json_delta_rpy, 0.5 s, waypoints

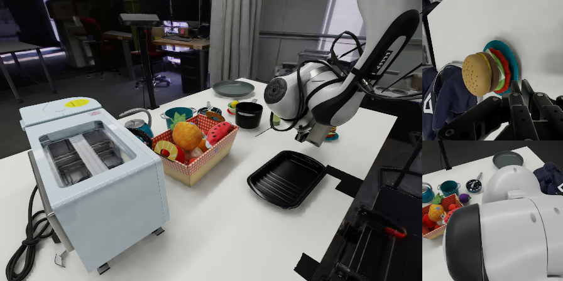R 437 -319 48, -17 -77 -62, 12 60 -79, 9. Camera 246 444 444, 58 -62 -53, -73 -68 0

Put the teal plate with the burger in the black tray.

{"arm": {"position": {"x": -1.0, "y": -23.7, "z": -25.2}, "rotation": {"roll": 1.1, "pitch": -0.4, "yaw": -0.2}}}
